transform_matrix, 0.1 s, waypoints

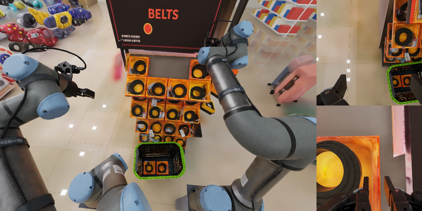R 755 -295 1334, 54 28 -79, 83 -1 56, 24. L 369 364 1306, 48 1 -88, -1 -100 -2, 88. Camera -48 -45 1777, 64 4 -77, 8 -100 1
right matrix: -0.145 0.827 0.543 0.755 0.961 -0.013 0.277 -0.295 0.236 0.562 -0.793 1.334; gripper: 0.024
left matrix: 0.877 -0.005 0.481 0.369 -0.013 -1.000 0.012 0.364 0.481 -0.017 -0.877 1.306; gripper: 0.088

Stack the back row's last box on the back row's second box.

right matrix: -0.138 0.823 0.551 0.759 0.960 -0.026 0.280 -0.296 0.244 0.568 -0.786 1.327; gripper: 0.023
